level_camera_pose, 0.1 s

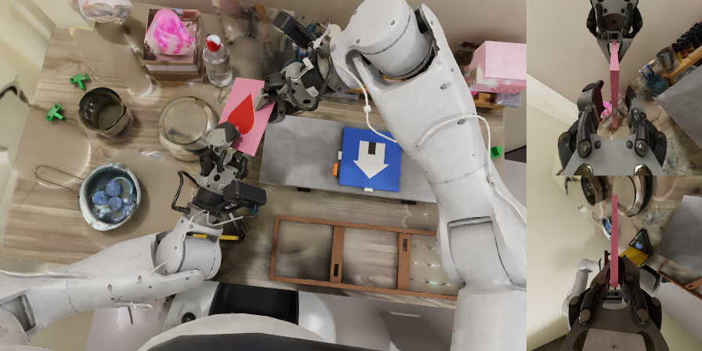R -6 618 229, -72 68 -12, 69 71 -13, 9. L -45 651 192, 38 -20 90, 70 70 -14, 36. Camera 913, 0 99 17, 100 0 0
R499654307428568488569571487009 L489663298538480590570570486036

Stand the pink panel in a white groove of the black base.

R499654307428568488569571487000 L489663299536480591571570487000
